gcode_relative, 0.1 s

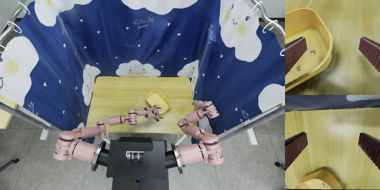R 390 -450 111, 30 -2 -95, -95 1 -30, 81. L 368 -184 63, 24 -75 -62, -97 -20 -14, 81. Camera -130 -48 1298, 48 3 -88, 3 -100 -2

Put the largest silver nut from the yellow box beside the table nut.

T1 G91 G1 X0.0 Y0.0 Z0.0 A0.0 B0.0 C0.0 S39.7
T2 G91 G1 X0.6 Y0.0 Z0.3 A0.0 B-0.1 C0.0 S40.8
